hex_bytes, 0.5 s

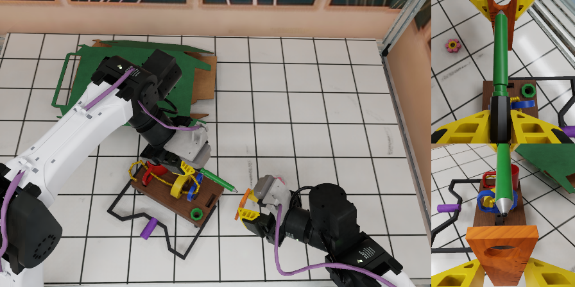R 97 701 211, -77 45 45, 51 0 86, 29. L -14 666 279, 57 76 -31, -52 4 -86, 14. Camera 859, 4 90 44, 100 -5 0

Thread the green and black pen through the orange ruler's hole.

8057FA8008098087F4CF68017F9800808802807FFF
